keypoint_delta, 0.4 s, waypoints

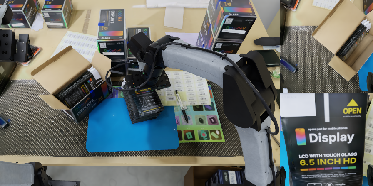R 22 657 473, -16 97 17, 94 11 31, 98. L -328 418 407, -1 88 48, 100 1 1, 98. Camera 731, 1 82 57, 100 -1 0

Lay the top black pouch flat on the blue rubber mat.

R499513500504503496504500496
